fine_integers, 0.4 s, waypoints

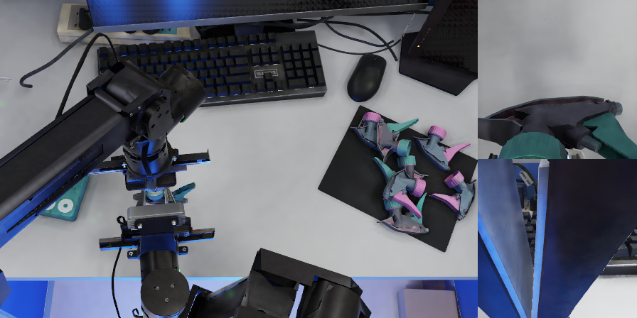R 302 54 106, 100 10 0, 10 -100 0, 31. L 308 54 125, 0 -1 -100, 10 -99 1, 0. Camera -8 -12 870, 43 -8 -90, -3 -100 7
30206,5392,10550,-21699,-1000,-21698,3117,30840,5448,12478,31287,1601,15,0

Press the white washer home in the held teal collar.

30156,5371,10104,-21897,-1267,-21695,1762,30712,5656,16366,31455,1560,-182,0
